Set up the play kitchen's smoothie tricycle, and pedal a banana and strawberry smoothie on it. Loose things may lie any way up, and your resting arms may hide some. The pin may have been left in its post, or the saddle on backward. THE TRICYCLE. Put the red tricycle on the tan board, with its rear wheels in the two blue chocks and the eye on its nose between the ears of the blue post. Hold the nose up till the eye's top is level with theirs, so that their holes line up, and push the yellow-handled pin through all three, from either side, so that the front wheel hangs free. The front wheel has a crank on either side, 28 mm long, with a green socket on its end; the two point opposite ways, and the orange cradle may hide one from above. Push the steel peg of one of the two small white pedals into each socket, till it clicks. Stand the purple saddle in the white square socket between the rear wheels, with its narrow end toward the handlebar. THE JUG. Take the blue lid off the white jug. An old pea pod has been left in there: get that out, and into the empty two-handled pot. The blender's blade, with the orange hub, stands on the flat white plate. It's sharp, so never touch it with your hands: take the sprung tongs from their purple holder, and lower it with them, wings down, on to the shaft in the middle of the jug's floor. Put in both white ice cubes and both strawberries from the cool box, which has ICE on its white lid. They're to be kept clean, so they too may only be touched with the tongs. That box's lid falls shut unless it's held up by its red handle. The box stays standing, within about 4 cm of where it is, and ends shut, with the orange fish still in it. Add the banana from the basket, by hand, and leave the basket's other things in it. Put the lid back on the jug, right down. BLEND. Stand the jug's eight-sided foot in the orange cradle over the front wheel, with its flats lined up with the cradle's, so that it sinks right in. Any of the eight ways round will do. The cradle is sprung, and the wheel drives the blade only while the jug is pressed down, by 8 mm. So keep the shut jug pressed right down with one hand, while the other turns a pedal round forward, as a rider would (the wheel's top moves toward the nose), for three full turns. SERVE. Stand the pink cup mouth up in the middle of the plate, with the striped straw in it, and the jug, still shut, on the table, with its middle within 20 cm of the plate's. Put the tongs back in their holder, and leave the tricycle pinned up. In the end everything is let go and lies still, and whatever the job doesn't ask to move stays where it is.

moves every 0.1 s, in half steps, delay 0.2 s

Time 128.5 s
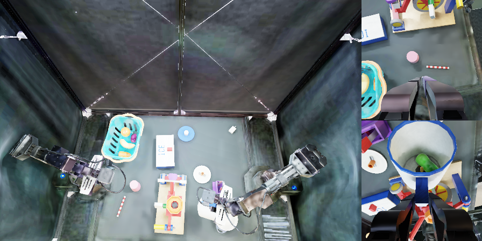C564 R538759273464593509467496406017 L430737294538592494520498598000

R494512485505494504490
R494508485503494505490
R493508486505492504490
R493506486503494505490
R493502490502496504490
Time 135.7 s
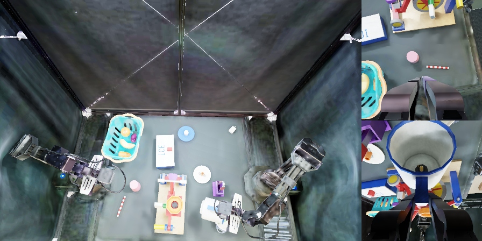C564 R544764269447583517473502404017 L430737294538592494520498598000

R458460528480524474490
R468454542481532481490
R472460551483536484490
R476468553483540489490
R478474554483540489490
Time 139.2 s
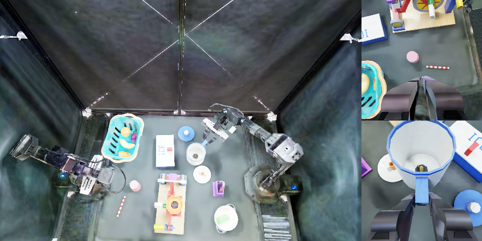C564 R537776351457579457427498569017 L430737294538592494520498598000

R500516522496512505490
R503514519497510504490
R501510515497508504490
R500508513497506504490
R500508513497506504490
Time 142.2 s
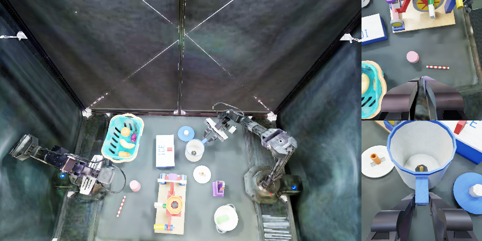C564 R539790358447574458438500578017 L430737294538592494520498598000

R497506499
hold
R498500501
R500498500
R501498502500500500520
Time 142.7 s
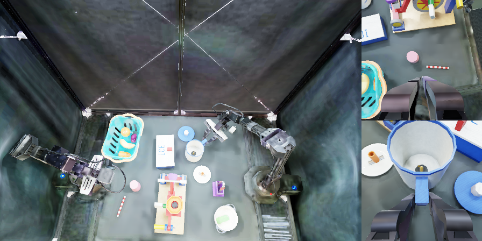C564 R539792358447574458438500578017 L430737294538592494520498598000

R499498503500500500520
R501498502500500500516
hold
hold
hold
hold
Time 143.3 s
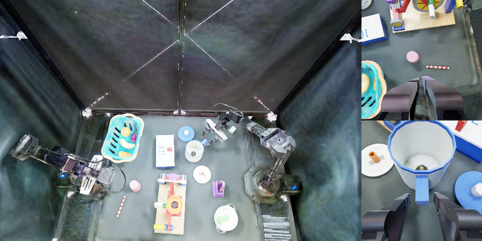C564 R539792358447573458438500578035 L430737294538592494520498598000

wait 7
R517472516
R539444532
R551446541509500491500
R549462542519498484500
R540486533526496475505
R534500527530496471505
R533508528532496470505
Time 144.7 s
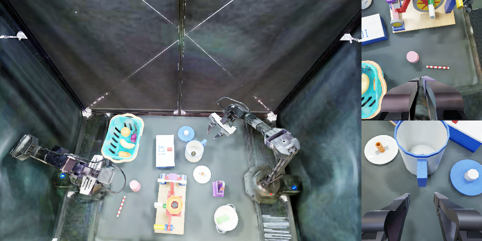C564 R547785365452579461437500578036 L430737294538592494520498598000

R527510526534494469500
R528510528534494469500
R528510528534494469500
R529510530534494469500
R529512530534492469500
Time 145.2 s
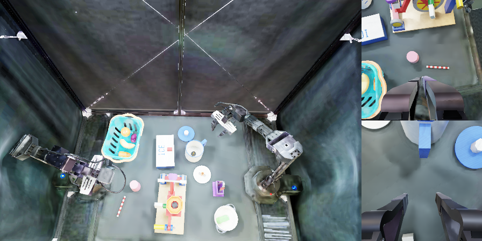C564 R555788371474594480435499576041 L430737294538592494520498598000

R532512526533492467506
R533514524531494468506
R534516523530492466505
R535516525530492466500
R536516522532492466500
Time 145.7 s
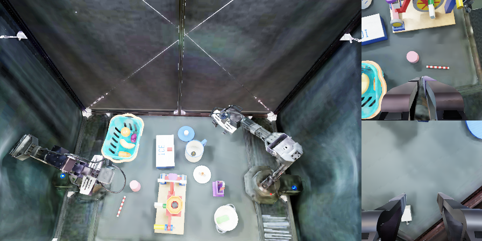C564 R562791378497600503433496574046 L430737294538592494520498598000

R534518523532492466500
R534518523530492466500
R535520525529492465500
R535522525529492465500
R535520525531492464500
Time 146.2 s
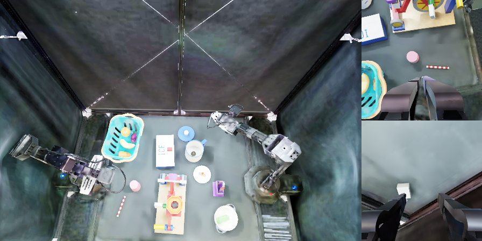C564 R570793384520594526430496571047 L430737294538592494520498598000

R533520521527492466500
R528516519523492470500
R525514514518492475500
R517510507510494481500
R513508504510494484500
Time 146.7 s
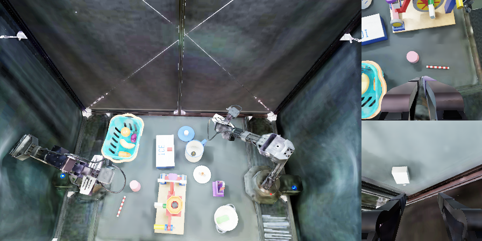C564 R577796390539581545428496569047 L430737294538592494520498598000

R513510502510496484500
R515510503510496484500
R514510506510494484500
R514510506511494483500
R512510501506496486500
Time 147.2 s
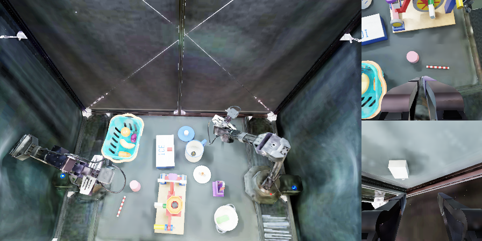C564 R579797393545572552426498568047 L430737294538592494520498598000

R505506497503496489500
R504504495502498495500
R503504494
R502504495
R502504495
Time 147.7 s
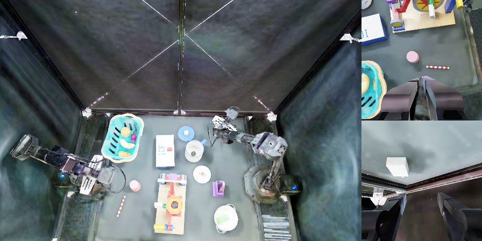C564 R581798394549568555426498567047 L430737294538592494520498598000

R502504495
R503506492
R503506492
R503506494
R502504495
R502506495
R502506495
R502506495
R503504492
R503504492
R502504495
R503502496
R503502496
R503510467
R500518439499496498500
R498514440
R503520449
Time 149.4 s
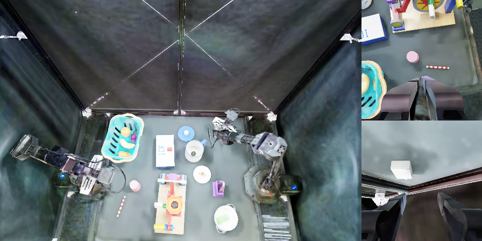C564 R581799391549567555426499567047 L430737294538592494520498598000

R509530457499498498500
R520534483
R525532505
R528528515
R529524517
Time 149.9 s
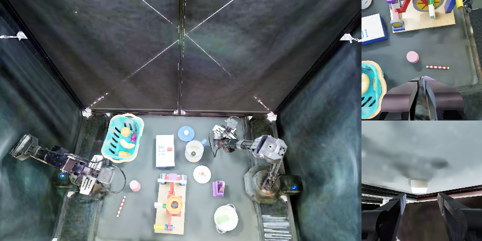C564 R582804383548568556424499566047 L430737294538592494520498598000

R523520513
R521520510
R520516508
R519516506
R518514504
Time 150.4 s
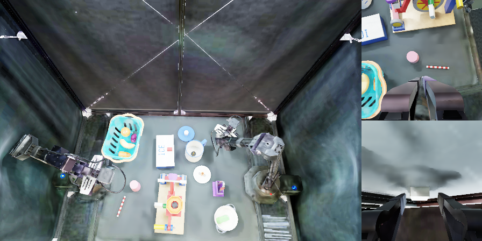C564 R585808387548568556424499565047 L430737294538592494520498598000

R514510502
R512508498
R506502499499502498500
R503500501
R504500498501504497460
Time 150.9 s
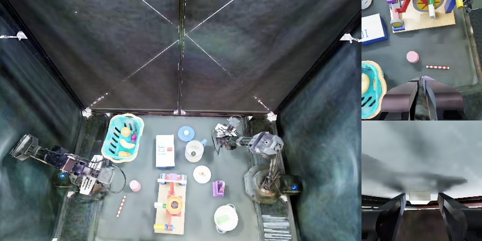C564 R587810388548568556424499565047 L430737294538592494520498598000

R502500499501502497460
R503502501499502498466
R500502500500500500474
R503502501500500500474
R502502499500500500474
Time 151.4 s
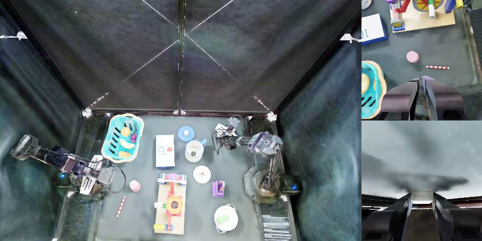C564 R587810388549567555425500567027 L430737294538592494520498598000

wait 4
R500466500
R500430496499498498490
R490394480503490494490
R477378465505480493490
R464380444507470487490
R461386430506464486490
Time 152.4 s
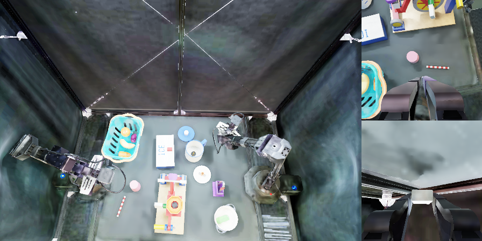C564 R587798386549566557423501564027 L430737294538592494520498598000

R458400423507460483490
R459410420507460483490
R458428418508458480490
R458440418508458480490
R458452423508460480490
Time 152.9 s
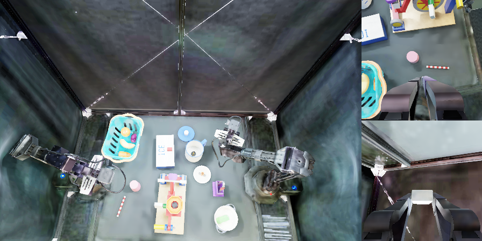C564 R577775372537558573409507541027 L430737294538592494520498598000

R460462428508460480490
R471476449506470486490
R471480448506470486490
R468482442507468483490
R471486449505472484490
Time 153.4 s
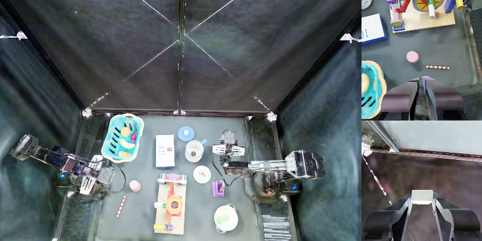C564 R569765357521551584402517515027 L430737294538592494520498598000

R468488447506470486490
R465490441508468485490
R471494449506472486490
R470496446508470485490
R465494441509468482490
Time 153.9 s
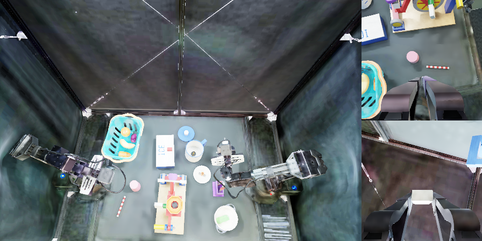C564 R562762345507546588404526494027 L430737294538592494520498598000

R471498449508472485490
R467498445506470486490
R462496441508468485490
R467496450507474487490
R463496442507472487490
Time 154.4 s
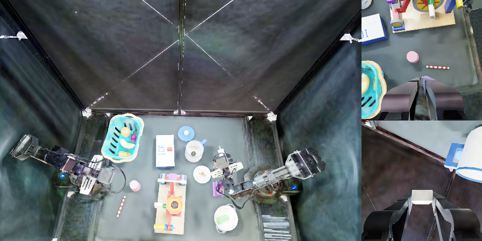C564 R556762334492543590410536475027 L430737294538592494520498598000

R458494436507468487490
R464494444506472490490
R462498441506470490490
R458500436507466487490
R464500444505470488490
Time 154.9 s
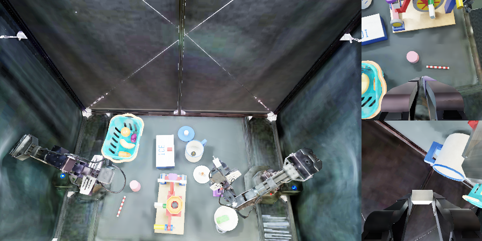C564 R549761322477540589421546459027 L430737294538592494520498598000

R462502441506470490490
R456506433507468487490
R463504442504472491490
R463510438504470491490
R459514434505468488490
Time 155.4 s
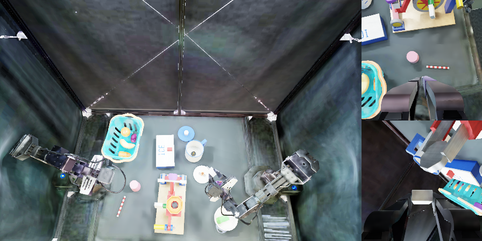C564 R542763311462540584437555445027 L430737294538592494520498598000

R465514441506472490490
R466520439504472491490
R462528436505468488490
R464526440503470489490
R467532441504472491490
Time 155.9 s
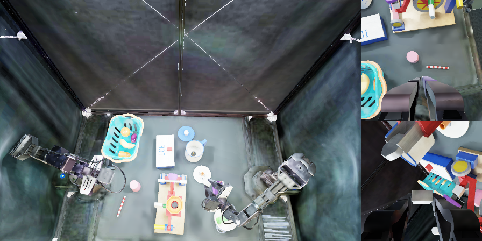C564 R535767299449541576454562436027 L430737294538592494520498598000

R464540440504472491490
R465542437506470490490
R468550438504470491490
R469556440504472491490
R471558443503474492490
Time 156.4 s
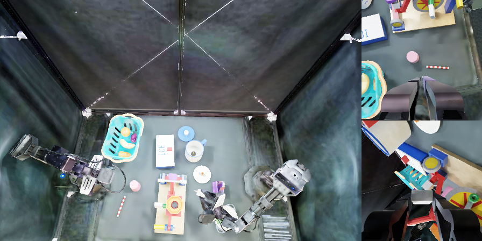C564 R528776288438544565474567431027 L430737294538592494520498598000

R477542456502482495490
R482536464501486497490
R484536470501488497490
R487534471499488498490
R489528474499490498490
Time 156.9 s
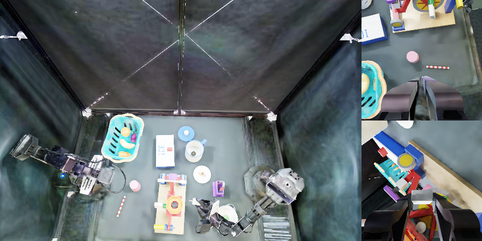C564 R524787280432546557489571430027 L430737294538592494520498598000

R491522478500492500490
R493516481500494500490
R493514483
R493512481498494501490
R493512481
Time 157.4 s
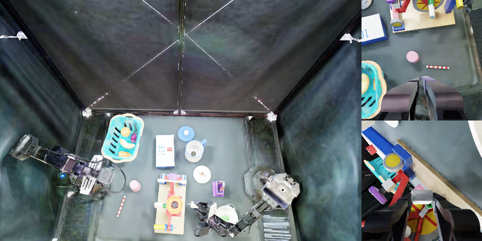C564 R522794277431547554494571430027 L430737294538592494520498598000

R493510481498494501490
R494506485
R495500487
R498498488
R499498489
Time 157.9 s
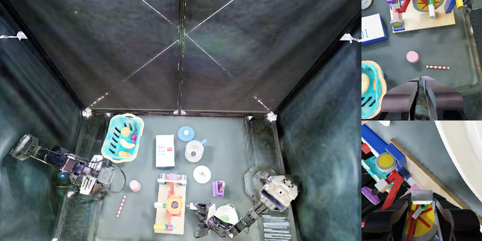C564 R521796276429548552497572430027 L430737294538592494520498598000

R497496490
R496496488
R499498489
R498496492
R497496490
R499496489
R498496492
R498496492
R498496492
R498496492
R498496492
R497496490
R498498492
R498496492
R499496494
R499498494
R499498494
R498498492
R497496495
R482498496
R470496495
R464496501
R475496504
R479496502
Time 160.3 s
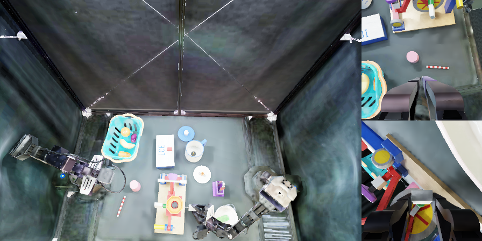C564 R519796274429548551497571430027 L430737294538592494520498598000

R479498499
R478496500
R479498502
R477498503
R482498500
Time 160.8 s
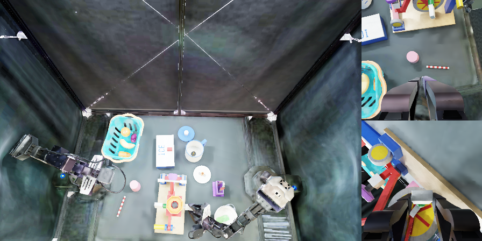C564 R514796275429548551497571430027 L430737294538592494520498598000

R488496499
R493496499
R496496497
R498498496
R498498496
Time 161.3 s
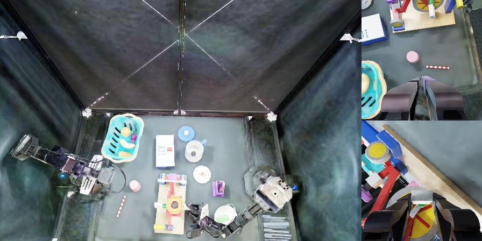C564 R512797275429548551497571430027 L430737294538592494520498598000

hold
R497496499
R496496497
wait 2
R499496498
R498496501
R497496499
R499496498
R499498498
R499496498
R499496498
R499498498
R490496498501498502490
R486494498
R482494500
R479496499
R479496502
R483498502
R489496501
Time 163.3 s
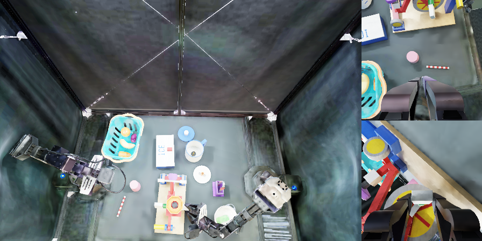C564 R510796275428547551497571430027 L430737294538592494520498598000

R493496499
R497496499
R499498498
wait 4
R493498499
R485496501
R482494500
